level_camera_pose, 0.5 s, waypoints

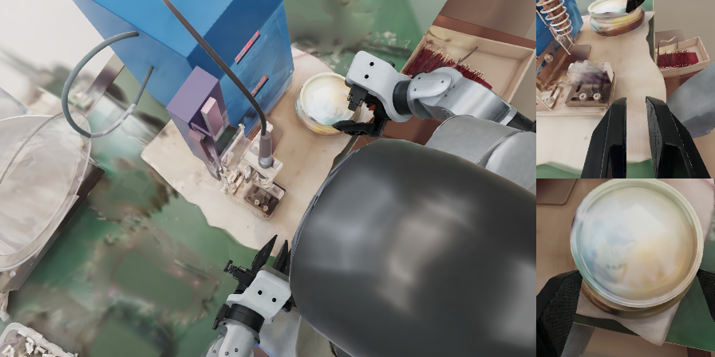R 126 676 271, -60 76 24, 39 2 92, 78. L 18 662 48, 39 33 86, 87 18 -46, 12. Camera 718, 0 98 22, 100 0 0
R531669318440576524539502592078 L504665262539533586587518454012

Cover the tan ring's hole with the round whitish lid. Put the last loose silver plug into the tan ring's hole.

R532669318440576525538500592082
